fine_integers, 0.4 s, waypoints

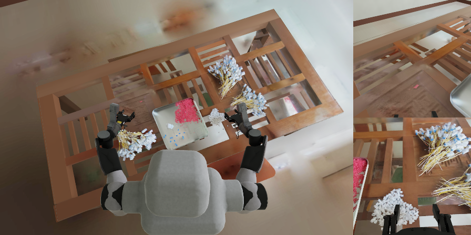R 459 -312 107, 74 25 -62, 31 -95 -2, 59. L 460 319 115, 77 -25 -59, -28 -96 3, 60. Camera 30 14 1274, 32 1 -95, 0 -100 -1
45905,-31229,10691,-26668,-4084,-12852,5941,45951,31865,11515,26422,-3564,13407,5986

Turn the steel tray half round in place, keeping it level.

40343,-22932,9375,-26016,-10145,-8977,1998,43849,28279,12470,24981,-8328,11387,3121
